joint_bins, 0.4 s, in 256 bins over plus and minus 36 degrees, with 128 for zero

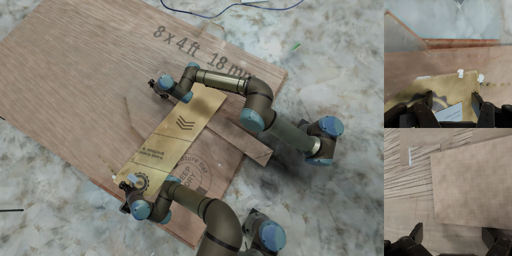R joints 101 -21 37 -130 -98 -73, 932 -18 21, 41 -5 -91, -90 11 -42, 87. L joints 100 -52 103 -175 -97 100, 709 534 31, 58 -2 -82, 82 -2 58, 61. Camera 413 340 1212, 16 -23 -96, -82 -57 0

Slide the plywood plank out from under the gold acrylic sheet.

126 127 130 129 127 129 254 128 128 128 127 128 128 179
